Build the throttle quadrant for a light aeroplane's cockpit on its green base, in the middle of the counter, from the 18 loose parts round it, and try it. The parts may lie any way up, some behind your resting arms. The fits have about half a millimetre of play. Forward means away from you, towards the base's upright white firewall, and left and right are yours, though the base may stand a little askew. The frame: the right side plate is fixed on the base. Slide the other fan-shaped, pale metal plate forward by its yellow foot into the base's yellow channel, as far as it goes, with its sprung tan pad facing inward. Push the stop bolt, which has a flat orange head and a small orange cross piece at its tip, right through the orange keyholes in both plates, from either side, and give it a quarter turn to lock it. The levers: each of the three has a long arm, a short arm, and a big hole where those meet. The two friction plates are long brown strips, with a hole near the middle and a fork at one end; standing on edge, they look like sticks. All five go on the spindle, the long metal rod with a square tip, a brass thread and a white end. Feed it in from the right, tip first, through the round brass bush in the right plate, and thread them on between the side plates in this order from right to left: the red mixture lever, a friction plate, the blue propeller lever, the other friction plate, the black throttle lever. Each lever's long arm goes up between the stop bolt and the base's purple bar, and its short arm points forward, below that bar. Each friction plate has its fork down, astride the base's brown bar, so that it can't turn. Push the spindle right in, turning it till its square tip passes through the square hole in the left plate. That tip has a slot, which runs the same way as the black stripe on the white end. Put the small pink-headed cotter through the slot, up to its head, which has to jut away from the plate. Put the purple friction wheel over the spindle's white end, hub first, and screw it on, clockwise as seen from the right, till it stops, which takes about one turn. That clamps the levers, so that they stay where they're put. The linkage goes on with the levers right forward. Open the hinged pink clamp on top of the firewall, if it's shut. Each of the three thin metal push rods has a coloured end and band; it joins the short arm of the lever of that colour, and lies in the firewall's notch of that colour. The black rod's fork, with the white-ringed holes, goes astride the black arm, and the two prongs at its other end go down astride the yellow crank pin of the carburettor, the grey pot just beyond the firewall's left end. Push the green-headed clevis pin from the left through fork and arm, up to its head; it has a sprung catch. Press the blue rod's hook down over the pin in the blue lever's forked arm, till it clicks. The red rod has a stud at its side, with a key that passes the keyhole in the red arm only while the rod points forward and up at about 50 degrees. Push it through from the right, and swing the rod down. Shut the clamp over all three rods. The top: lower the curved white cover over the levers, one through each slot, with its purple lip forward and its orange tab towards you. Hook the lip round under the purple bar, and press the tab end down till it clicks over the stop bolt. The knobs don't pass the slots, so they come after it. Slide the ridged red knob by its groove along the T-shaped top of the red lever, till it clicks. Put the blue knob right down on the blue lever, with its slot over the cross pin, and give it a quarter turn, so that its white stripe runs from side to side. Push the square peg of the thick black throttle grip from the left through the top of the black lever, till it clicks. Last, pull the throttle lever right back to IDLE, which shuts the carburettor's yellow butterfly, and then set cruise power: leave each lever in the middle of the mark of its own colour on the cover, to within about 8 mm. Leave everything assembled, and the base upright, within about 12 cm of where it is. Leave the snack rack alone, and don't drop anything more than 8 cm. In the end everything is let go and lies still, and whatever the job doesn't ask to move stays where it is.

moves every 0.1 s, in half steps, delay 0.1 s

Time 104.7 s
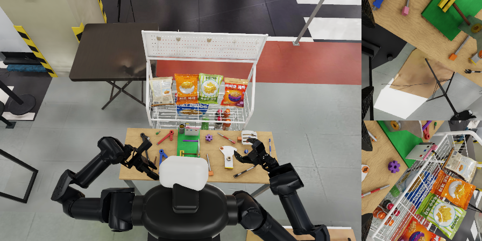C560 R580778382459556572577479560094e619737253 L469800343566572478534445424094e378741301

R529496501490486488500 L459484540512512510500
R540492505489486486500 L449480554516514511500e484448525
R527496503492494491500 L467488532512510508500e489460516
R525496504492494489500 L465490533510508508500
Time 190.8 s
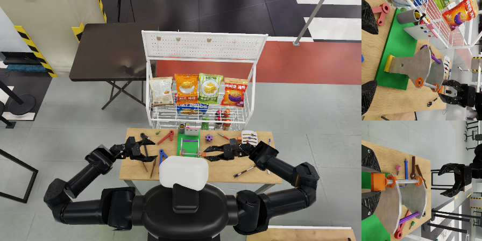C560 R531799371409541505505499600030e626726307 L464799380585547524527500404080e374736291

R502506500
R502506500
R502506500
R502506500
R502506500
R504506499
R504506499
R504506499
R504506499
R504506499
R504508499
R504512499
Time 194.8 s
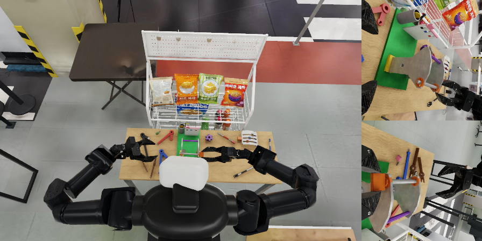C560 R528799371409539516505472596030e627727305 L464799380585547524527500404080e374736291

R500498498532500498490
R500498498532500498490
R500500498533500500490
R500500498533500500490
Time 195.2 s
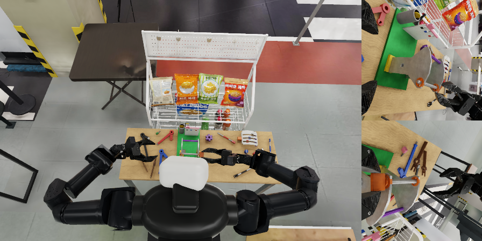C560 R528799372410534526505448585030e627727304 L464799380585547524527500404080e374736291

R500500498533500500490
R500498498533500500490
R500498498533500500490
R500500500532500498490
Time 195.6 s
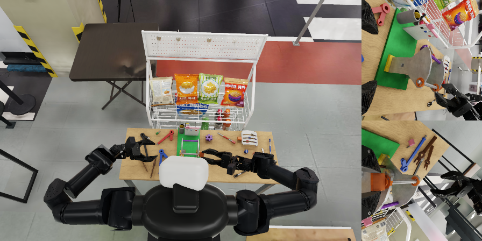C560 R528799372410526535504426567030e627728303 L464799380585547524527500404080e374736291

R500500500532500498490
R500500498533500500490
R498500498533500500490
R500500500532500498490
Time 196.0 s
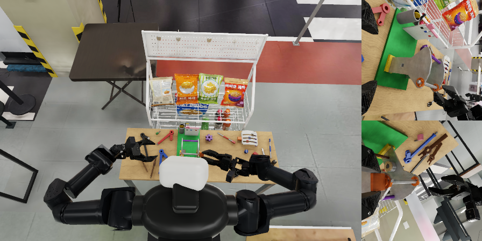C560 R528799372410518540503412548030e627729303 L464799380585547524527500404080e374736291

R500500498516502499490
hold
Re499494506
Re499496508
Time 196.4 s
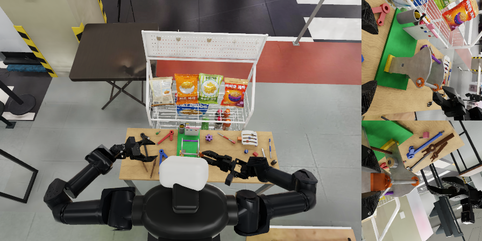C560 R528799372410515542503408539030e627729302 L464799380585547524527500404080e374736291

hold
hold
hold
R500500500500500500514
R500500500500500500510
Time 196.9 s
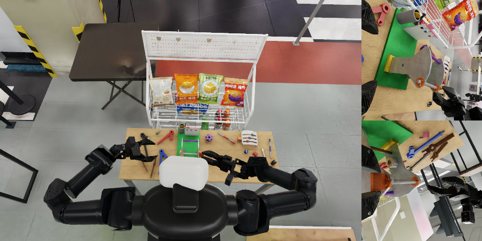C560 R528799372411515542503408539030e627728303 L464799380585547524527500404080e374736291

R500500500500500500508
hold
hold
hold
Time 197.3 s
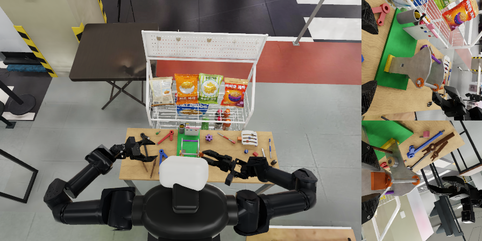C560 R528799372411514542503408539038e627728302 L464799380585547524527500404080e374736291

hold
R512494475
R524484455
R536488453496504501500
R537492459492508503500
R547506471487518505500
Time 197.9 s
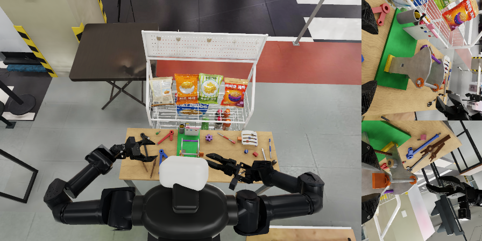C560 R534796365412515544505408539038e630723297 L464799380585547524527500404080e374736291

R556514482481526506500
R558520485478528504500
R559522489479528506500
R561522489479528506500
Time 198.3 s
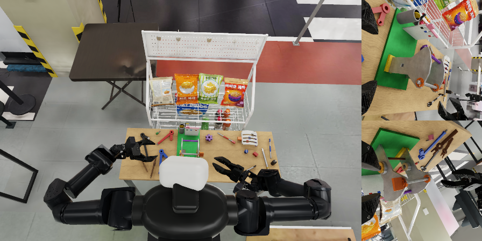C560 R548799362422518560519416550038e632717290 L464799380585547524527500404080e374736291

R563522488478530504500
R563520488478530504500
R559520487479528506500
R561522491479528506500
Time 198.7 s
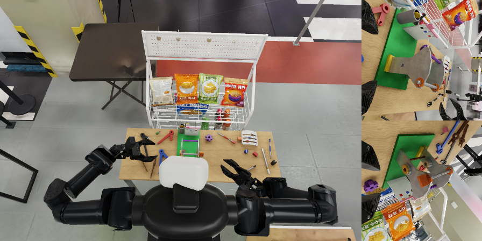C560 R560802361434525571531424556038e632712286 L464799380585547524527500404080e374736291

R561522489479530506500
R561520489479530506500
R561520487479528506500
R561520489478528504495
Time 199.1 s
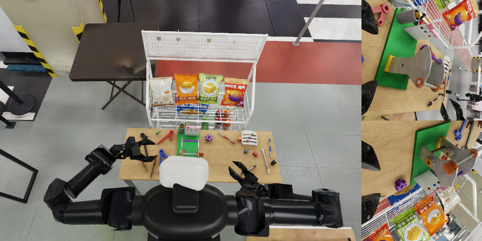C560 R573806360450534580548434558038e633708282 L464799380585547524527500404080e374736291

R559520489478528504495
R559520489479528506500
R561520487479530506500e497484474
R559520487479530506500e497484472
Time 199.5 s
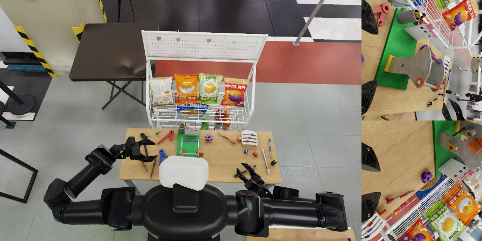C560 R587811359467546582563445556034e632704279 L464799380585547524527500404080e374736291

R557518491481530506500
R560516493481528506500
R559518491481528506500
R560516495480528504500
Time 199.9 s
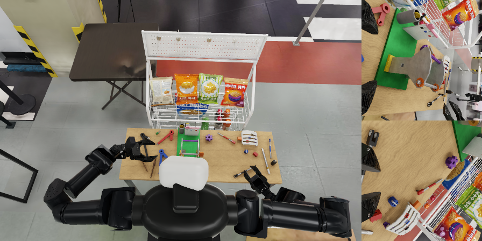C560 R600815356483558580577457547034e632700275 L464799380585547524527500404080e374736291

R556514496481528506500
R558512497481528506500
R558516497481528506500
R561514499482528503500
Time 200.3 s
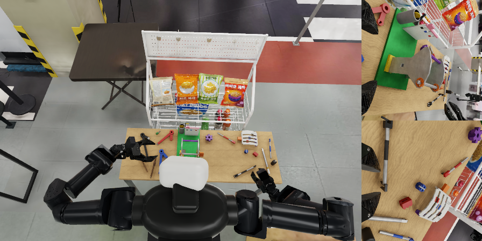C560 R613819355498570572588467535034e631697272 L464799380585547524527500404080e374736291

R560514497480528504500
R533504502490516502500e498502488
R527502505492512501495e500506488
R536512495489518504495
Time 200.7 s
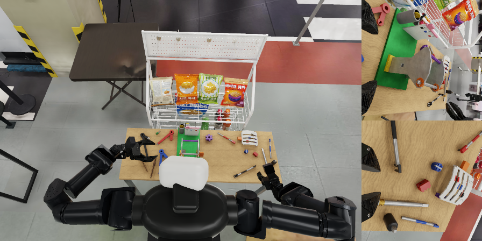C560 R623822354508577563593472523034e631696271 L464799380585547524527500404080e374736291

R541508501490518502500
R525504502494510501500
R517502503496506501500
R520506500494510501500
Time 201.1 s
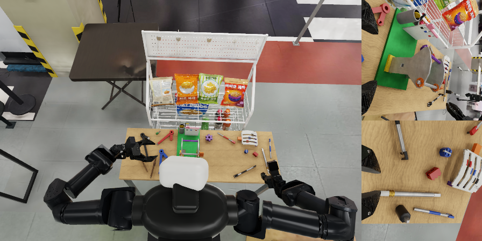C560 R630823353512582556596475515030e631697271 L464799380585547524527500404080e374736291

R519504503494510501500
R517502503496506501500
R517502503496506501500
R514504501496506501500
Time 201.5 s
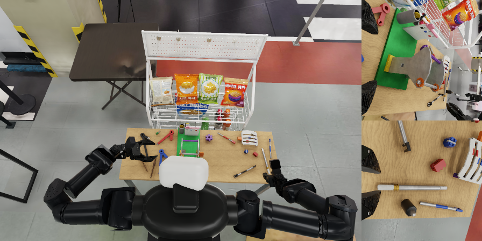C560 R633824352515584552597477510030e631697271 L464799380585547524527500404080e374736291

R513502504496506501500
R513504502496506501500
R507500505
R503500504
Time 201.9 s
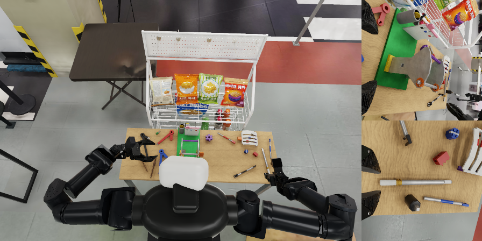C560 R635825352517586549597477507030e631698272 L464799380585547524527500404080e374736291

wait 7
R503514508
R505524513500500498500
R506524511
R505518507499500496500
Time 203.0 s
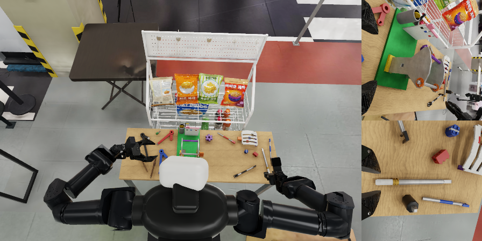C560 R636828355517586549597477507030e632700275 L464799380585547524527500404080e374736291

R507516505
R503516506
R505514503
R502510502
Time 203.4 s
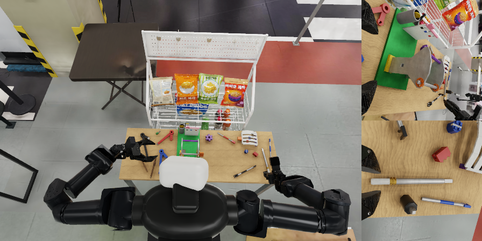C560 R637831356518585549597475507030e632703277 L464799380585547524527500404080e374736291

R502510502500500498500
R503512504
R502510502
R504504497
